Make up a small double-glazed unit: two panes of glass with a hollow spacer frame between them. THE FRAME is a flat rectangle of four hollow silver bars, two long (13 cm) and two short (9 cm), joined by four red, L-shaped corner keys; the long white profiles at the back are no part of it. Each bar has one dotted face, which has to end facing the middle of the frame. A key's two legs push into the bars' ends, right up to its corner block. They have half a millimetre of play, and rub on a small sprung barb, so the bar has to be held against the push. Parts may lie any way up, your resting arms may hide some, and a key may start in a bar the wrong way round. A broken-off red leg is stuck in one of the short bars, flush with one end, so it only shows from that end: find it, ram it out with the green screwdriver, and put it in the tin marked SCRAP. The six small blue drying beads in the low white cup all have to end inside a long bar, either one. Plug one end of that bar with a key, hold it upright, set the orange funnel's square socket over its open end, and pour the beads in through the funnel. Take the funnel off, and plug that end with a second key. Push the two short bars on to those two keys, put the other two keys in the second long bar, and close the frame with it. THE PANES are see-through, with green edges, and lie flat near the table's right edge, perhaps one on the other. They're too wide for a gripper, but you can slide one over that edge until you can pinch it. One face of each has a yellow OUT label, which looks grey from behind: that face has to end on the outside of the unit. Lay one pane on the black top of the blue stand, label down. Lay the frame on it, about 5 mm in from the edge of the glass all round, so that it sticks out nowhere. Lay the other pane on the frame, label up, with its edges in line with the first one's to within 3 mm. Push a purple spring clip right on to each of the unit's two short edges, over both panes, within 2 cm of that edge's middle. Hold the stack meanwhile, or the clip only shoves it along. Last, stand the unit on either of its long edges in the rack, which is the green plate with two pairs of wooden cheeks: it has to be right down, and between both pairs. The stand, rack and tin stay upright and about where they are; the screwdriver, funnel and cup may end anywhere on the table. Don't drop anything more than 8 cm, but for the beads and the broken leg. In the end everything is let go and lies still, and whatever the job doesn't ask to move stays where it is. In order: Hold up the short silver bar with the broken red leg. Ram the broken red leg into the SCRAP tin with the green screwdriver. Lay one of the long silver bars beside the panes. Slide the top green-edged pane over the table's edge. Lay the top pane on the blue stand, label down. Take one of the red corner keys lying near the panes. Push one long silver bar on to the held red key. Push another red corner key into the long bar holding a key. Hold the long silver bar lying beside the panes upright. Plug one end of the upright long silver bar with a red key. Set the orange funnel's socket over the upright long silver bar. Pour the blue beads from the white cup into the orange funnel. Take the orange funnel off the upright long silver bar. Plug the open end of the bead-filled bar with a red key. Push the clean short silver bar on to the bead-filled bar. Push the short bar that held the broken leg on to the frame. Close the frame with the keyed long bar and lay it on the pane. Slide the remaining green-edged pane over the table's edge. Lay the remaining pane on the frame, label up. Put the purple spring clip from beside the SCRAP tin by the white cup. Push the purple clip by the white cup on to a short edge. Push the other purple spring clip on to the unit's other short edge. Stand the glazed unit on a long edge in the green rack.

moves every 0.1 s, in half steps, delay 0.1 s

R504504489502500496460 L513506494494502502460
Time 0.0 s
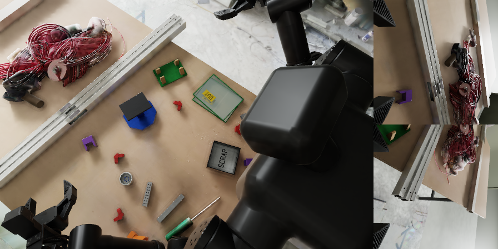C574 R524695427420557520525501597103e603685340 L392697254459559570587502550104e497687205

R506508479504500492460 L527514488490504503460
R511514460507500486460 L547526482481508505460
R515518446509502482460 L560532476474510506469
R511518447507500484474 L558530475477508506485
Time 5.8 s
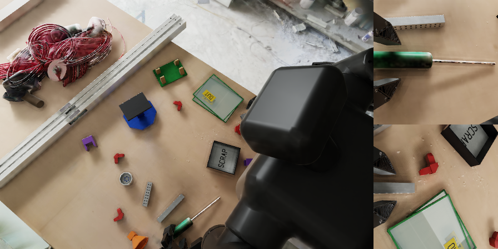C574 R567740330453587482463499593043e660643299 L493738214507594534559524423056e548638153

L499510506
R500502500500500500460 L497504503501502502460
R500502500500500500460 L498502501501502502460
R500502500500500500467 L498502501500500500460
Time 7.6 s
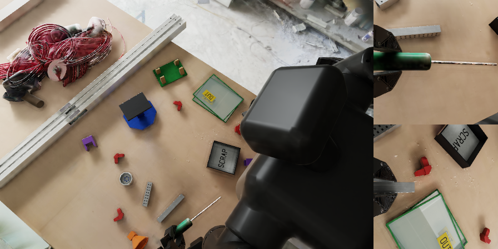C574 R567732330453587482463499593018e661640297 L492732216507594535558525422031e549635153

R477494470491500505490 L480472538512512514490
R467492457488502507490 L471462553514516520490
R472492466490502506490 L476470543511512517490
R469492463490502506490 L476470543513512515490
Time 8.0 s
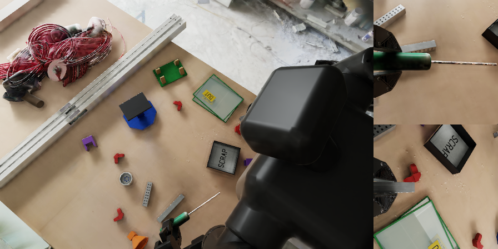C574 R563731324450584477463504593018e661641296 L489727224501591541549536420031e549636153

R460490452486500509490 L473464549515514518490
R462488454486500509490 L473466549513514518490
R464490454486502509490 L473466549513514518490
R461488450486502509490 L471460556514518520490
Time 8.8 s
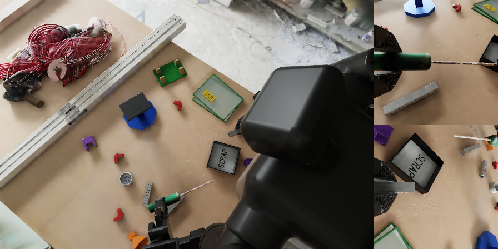C574 R550728307443574464464516592018e658647294 L480714241491582557524557422031e544642153

R464492454485502507490 L471458558510518518490
R464492454488502507490e492516506 L472456560511518517490
R463490453486502509490e494516508 L470454561513518518490
R482496469491500505490 L481472539509512511490
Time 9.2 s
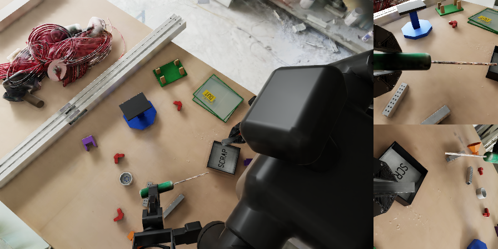C574 R543726298438567459464523591018e656650293 L474706252488576564507564424031e535646152

R479496468491500505490 L485474541506512510490
R470494460488500505490 L483470548507514512490
R467492457487502506490 L481466549509516514490
R478494474491502505490 L486476533505510509490
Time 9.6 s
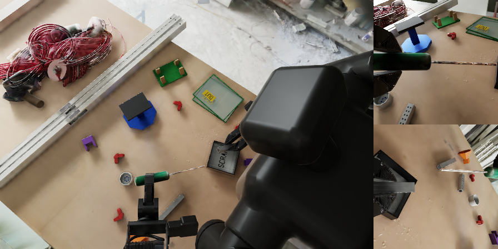C574 R538725290436561453464529588018e654653293 L470700262488571569493569428031e526650153

R482496476494500505490e499508514 L498490523502506506490
R481496477494500505490e498510517 L508496519503504503490
R485496476493498504490 L511498517503504503490
R486496480494500502490 L509498514
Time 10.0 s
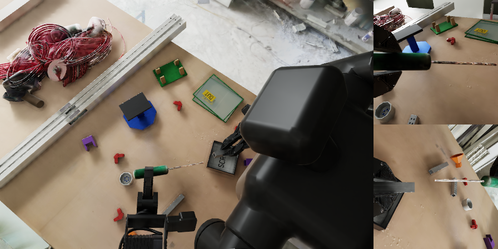C574 R534724285434557451463532587018e654655294 L470698266489569571488570430031e521651153

R489498483 L507498512501502502490
R491500486497500503490 L506498510501502502490
R492500491e500506513 L506500508
R492498491496500501490e500506516 L509502505
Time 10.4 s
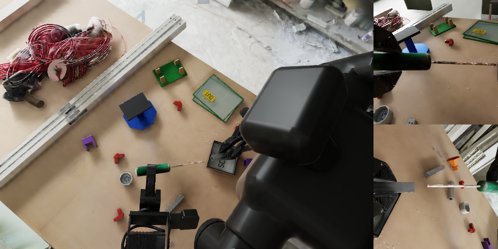C574 R532723282433554449463535586018e653657294 L472698268489569572486570430031e521652154

R494498490 L509504505e514512507
R493498488497500503490 L511504504e514512507
R496500493 L507500505
L503498503
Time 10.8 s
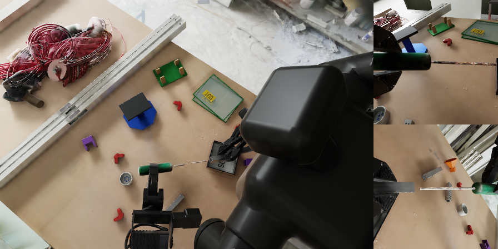C574 R531723280432552448462536585018e652657295 L474699269489569572486570430031e523653154

hold
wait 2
L503502500502500499490
L507504499
L517508499503500497490
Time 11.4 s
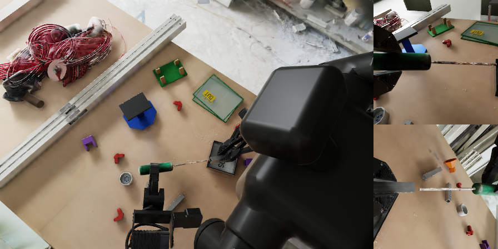C574 R531723280432552448462536585018e652657295 L474699269489568572486571431031e524654154

L527510501
L535516505
L540518508
L547520510
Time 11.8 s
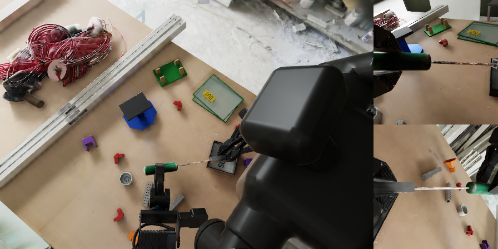C574 R531723280432552448462536585018e652657295 L479701269489568573486571431031e529654155

L551520512
L553520513
L550520513
L533512509
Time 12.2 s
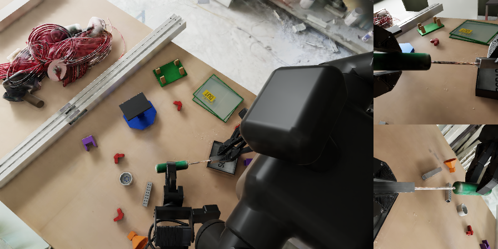C574 R531723280432552448462536585018e652657295 L486705271489568573486571431031e537655157

L529510507
L528512505e533510517
L526508507e530510517
L521506506
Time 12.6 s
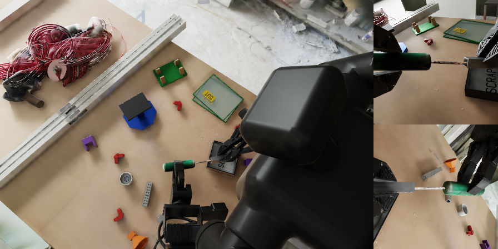C574 R531723280432552448463536585018e652657295 L493708273489568573486571431031e544656160

L518506506
L519506505
L517504504
L514504504
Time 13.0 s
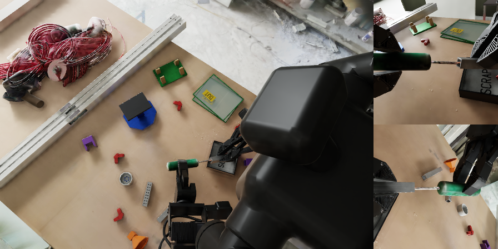C574 R531723280432552448463536585018e652657295 L495709273489568573486571431031e547656161

L513504503
L513504503
L515504503
L510502502
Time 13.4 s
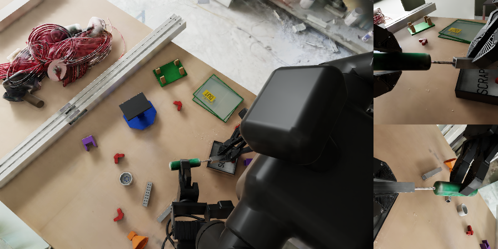C574 R531723280432552448462536585018e652657295 L498710274489568573486572431031e549656162

L506500501
hold
hold
L493496498
L485492497
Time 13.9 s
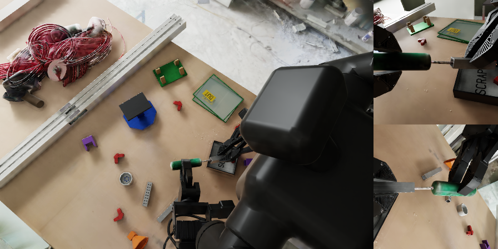C574 R531723280432552448462536585018e652657295 L499710274490568573487572432031e550655162

L464486491
L451478488
L442478486
L442478486
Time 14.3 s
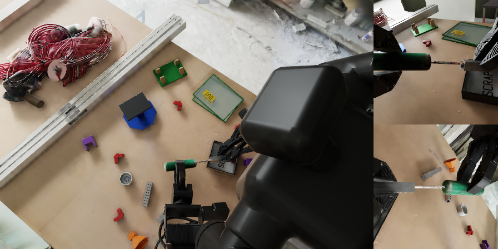C574 R531723280432552448462536585018e652657295 L492707273490567573487572432031e543656160

L442478486
L446480488
L461486491
L468488493
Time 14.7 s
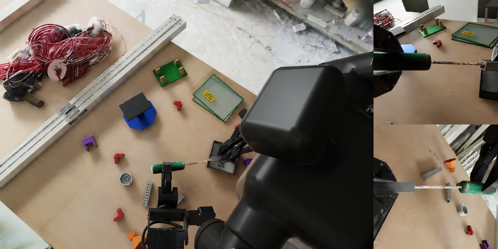C574 R531723280432552448462536585018e652657295 L483703270490567573487572432031e534656157

L474488493
L472490495e477506501
L478492495e481508503
L482492497
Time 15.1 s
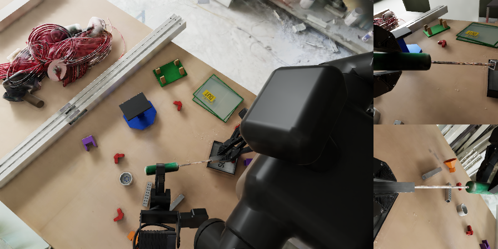C574 R531723280432552448462536585018e652657295 L478700269490568573487572432031e529656156

L487494497
L487496497
L487496497
L486496496
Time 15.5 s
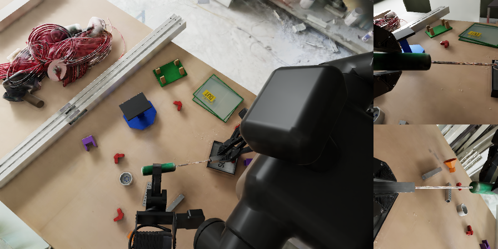C574 R531723280432552448462536585018e652657295 L476699269490568573487572432031e527656156

L487494497
L490496498
L494498499
hold
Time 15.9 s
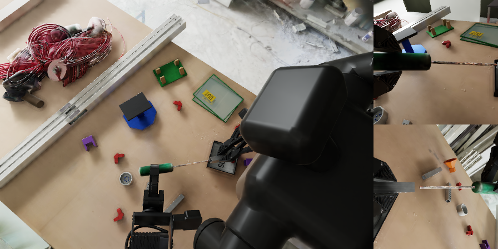C574 R531723280432552448462536585018e652657295 L474699268490568573487572432031e526656156

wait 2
L501500489497496497490
L502500477496492493490
L508506454494484487490
L514510436490478482490
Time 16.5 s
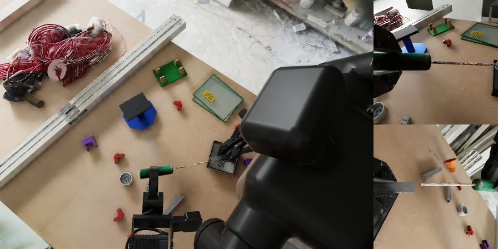C574 R531723280432552448462536585018e652657295 L474698265489569572492571430031e528654155

L517518426488474479490
Re503500513 L518522425486474477490
Re502502514 L512518449490482485490
R499500498504494499490 L513520450490484485490
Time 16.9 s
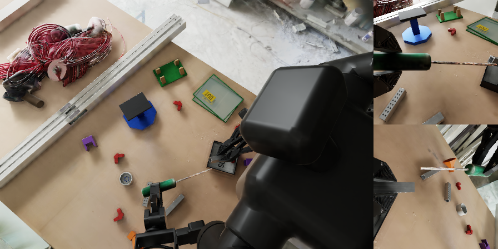C574 R531723280431551448463536585018e652657295 L477701253488575565511566426031e539648154

R492500496506492498490 L515522440487480482490
R490496498504492499490 L510520450490482485490
R483496496509486498490 L513522450491482486490e538482508
R476500494515478496490 L514528439487480482490e538480508
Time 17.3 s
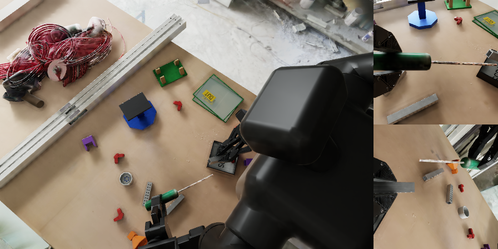C574 R530723279436555447459535585018e651661299 L479705243489581558528558424031e547643154

R474492493511482501490 L510524450490484485490
R466492494511480501490 L512526451491484486490
R465502493516474497490 L514532442489478483490
R463494497514478501490 L513526450490482485490
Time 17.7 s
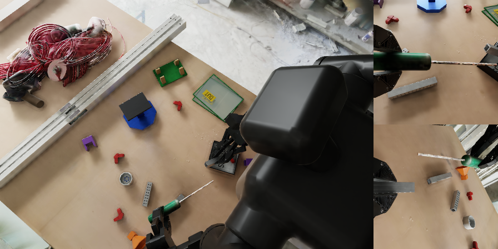C574 R525724278445561443449529581018e643671308 L481710232491586551543549424031e552640155

R462496495513478503490 L514528452490484485490e508472494
R461502494513474500490 L514534442487480482490e505470493
R465502498511478501490 L516530450489484483490
R462502501513478503490 L516532453490486485490
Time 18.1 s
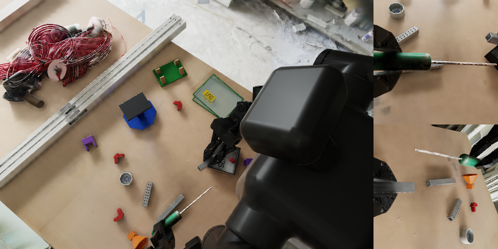C574 R519724276454566440438524574018e631680318 L483715223494590544556539427031e554635155

R463508499516474500490 L516540445489482481490
R464506501514478501490 L514534452490484485490
R463506499513478503490 L514536454490484485490
R465510498513476503490 L516542448487482482490e491488492
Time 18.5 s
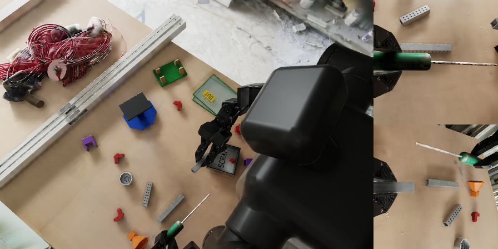C574 R512725275465571439425518564018e614686329 L486722213500593537569526432031e554634155

R466508503513478503490 L514538452490484485490e488488492
R466508500513476503490 L515542456490486485490
R463510499514474504490 L516552453490484482490
R467508501511480504490 L512542467494488487490
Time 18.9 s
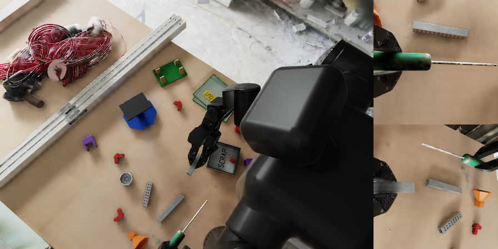C574 R507727274474575439415512551018e600687336 L488731203507595530579513440031e553633154

R467512501513478503490 L506538479496494493490
R463518499517470504490 L504544486496496495490
R456520500518466506490 L504538492
R456522500518466506490 L501524502
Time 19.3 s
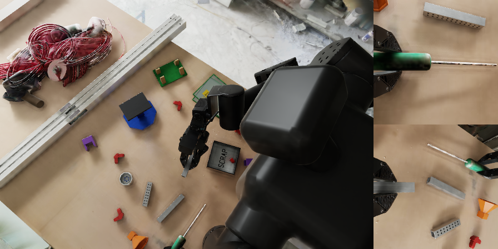C574 R501729273482579442408507538018e588686340 L489738198510596527582507443031e550635153

R460524502517470504490 L500510500
R466526503515476503490 L500506500
R474520503511484504490 L502506499
R484518503507492502490 L502506499
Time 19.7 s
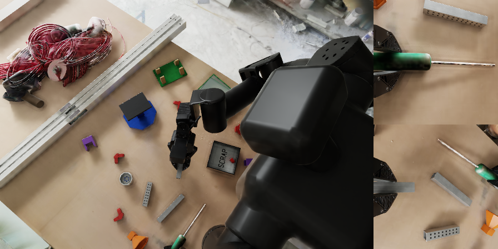C574 R494734273492585448401501516018e574683342 L490740198511596527582507443031e549637153

R493520504 L502506499
R494520502503498500490 L502506499
R497516503 L502506499
R497514503501496502490 L502506499
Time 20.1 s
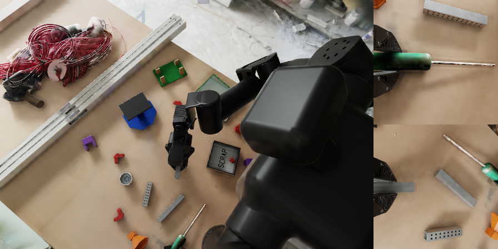C574 R492737273493586450401500513018e572682342 L490740198511596527582507443031e549637153

R498510501 L502506499
R498510501 L502506499
R498512501 L502506499
R500514500e495494507 L502506499
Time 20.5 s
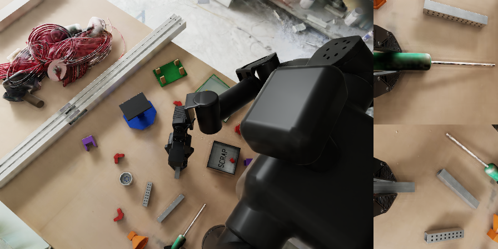C574 R491739273493586450401499512018e571682342 L490740198511596527582507443031e549637153

R501508502e495494509 L502506499
R501504507 L502506499
R501504507 L502506499
R501504504 L502506499
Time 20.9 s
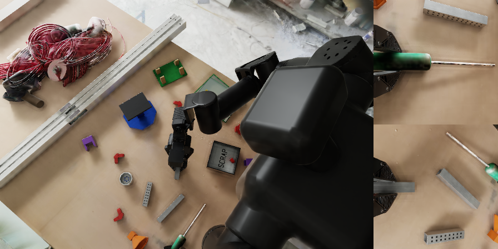C574 R491740272493586450401499512018e571681343 L490740198511596527582507443031e549637153

R499504506 L502506499
R501502504 L502506499
R501502504 L502506499
R501502504 L502506499
R501502504 L502506499
R501502504 L502506499
L502506499
L502506499
L502506499
L502506499
L502506499
L502506499
L502506499
L502506499
L502506499
R498500501500502500519 L500504500
R498500501500500500519 L500500500
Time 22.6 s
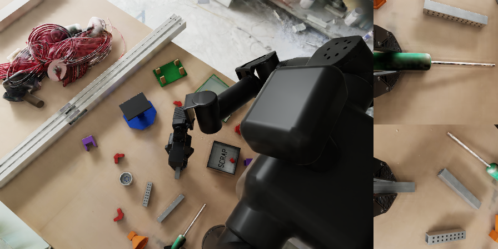C574 R492740273493586450401499512018e571681343 L490740198511596527582507443031e549637153

R500500500500500500517 L500502500500500500518
R500500497500500500507 L500502500500500500518
L502502499500500500517
L502500499500500500508
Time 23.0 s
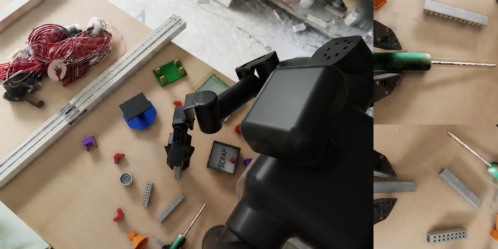C574 R492741273493587450401499512035e571681343 L489741198511596527582507443043e549637153

hold
hold
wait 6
R501488507 L499494498
R502476514 L499486496
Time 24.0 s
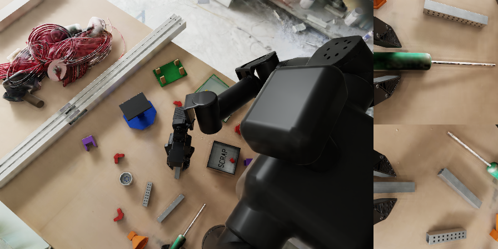C574 R492741273493587450401499512035e571681343 L490741198511596527582507443047e549637153

R505462537500504500500 L496470493
R509452555502508499500 L495456491
R518466568503514500525 L493460501502502499500
R523482572503518500525 L493470511502504496500
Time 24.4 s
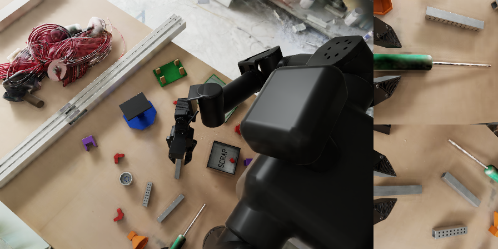C574 R494733280492587451401500515038e574680348 L489734197511595528582507444047e550634153

R529496567503520497519 L494476515502504496500
R530500564504520499507 L492484530505506496494
R532502567504520499500 L492492543505506493494
R533504571503522497500 L491496552505508493495
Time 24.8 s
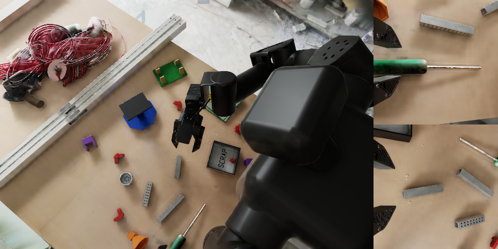C574 R498732291487588454404500527059e583678353 L488730200514595529581506442047e548633152

R520502546502514499500 L494498536505506496500
R522502545502514499500 L494500539505506496500
R528502555504518499500 L493502548505506493500
R535504573506522498500 L490502563508510491500
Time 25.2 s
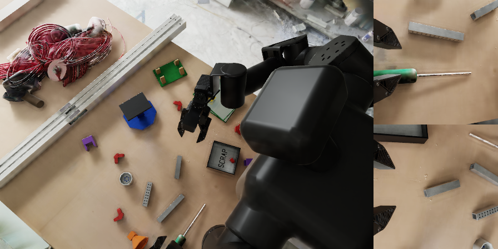C574 R504732303482589458408500539059e593677356 L487730208520593531579503439042e541636150

R523502543502514499500 L493502542506508495500
R522502545502514499500 L491502539505506496500
R529502557502518499500 L493502548505506493500
R535504573503522497500 L490502560506510492500
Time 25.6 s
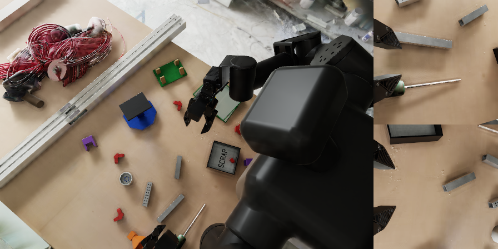C574 R509733313478590461413500549059e602674358 L485731217526591533576502435042e533641150

R523502546503514497500 L492500540505506496500
R519502539504512499500 L493500532503504497500e477522506
R519500539503514500500 L496500529503504495500
R523502543502514499500 L494500531505504496500
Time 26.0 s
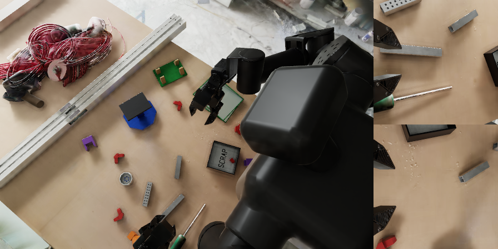C574 R513733322475591466419500559059e609671358 L484731225530589535574501433042e526645150

R519502536502510499500 L495502525503504497500
R514500530502508499500 L497500521
R509500521502506499500 L496500517502502499500
R508500519502506499500 L499500514
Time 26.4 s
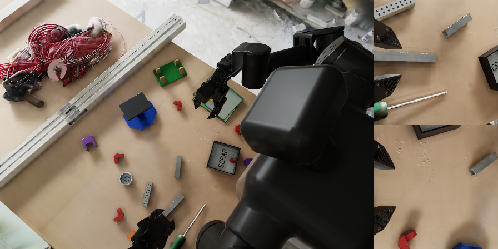C574 R517734328474591468423500564059e614669359 L483731229533587536573501431042e522647151

R508500516 L499500511502502499500
R506500516503504500500 L498500510
R504500515503504500500e510502494 L498500510502502499500
R506498513500504500500 L501500510
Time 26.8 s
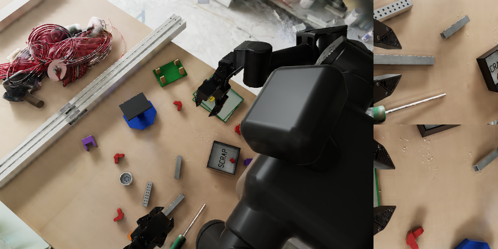C574 R518734331473592470425500566059e616669359 L483731231534587536572501431042e520648152

R506498510500504500500 L499500508500502497500
R505500509 L499500506
R502500506 L498500504
R499500506
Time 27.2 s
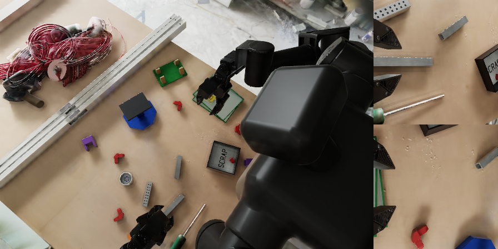C574 R519734332473592471426500568059e617669358 L483731232535586536571500430042e518648152

R499498506
R499498506
R499500506
R499500506
R499498506
R499500506
R499500506
R501500504
R501500504
R499500506
R499498506
R499498506
R499498506 L504508505
R499498506 L509518508
R499498506 L512530511
L516538513
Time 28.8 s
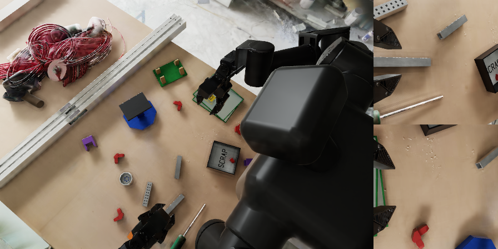C574 R519734333473592471426499568059e617669358 L484733233535586536571500430042e518649152

L513532513
L510526509
L504516505
L503510503
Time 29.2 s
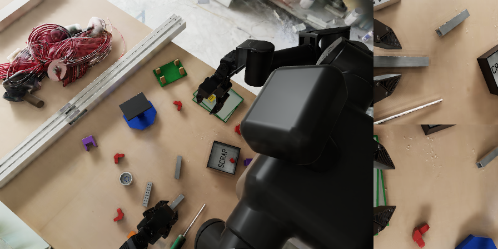C574 R519734333473592471426499568059e617669358 L487739236535586536571500430042e517651153

L498504501500500500460
L499502498500500500460
L499502498500500500466
L499502498501500502482
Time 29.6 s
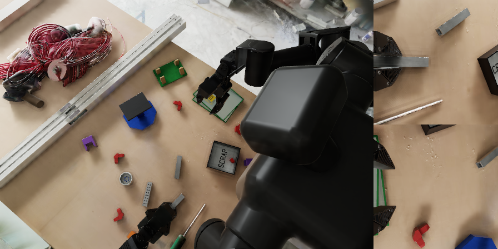C574 R519734333473592471426499568059e617669358 L487740236535586536571500430018e517651154

L499500498500500500482
L499502498498498501482
L499484498
L500466500
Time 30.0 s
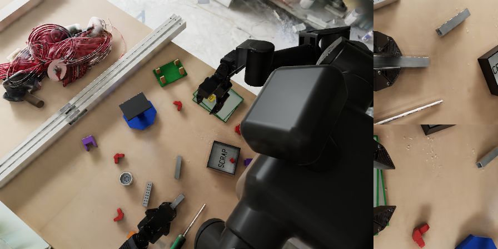C574 R519734333473592471426499568059e617669358 L487739236535586536571500430018e517651153

L499456498
L500458497
L500476497
L500492497
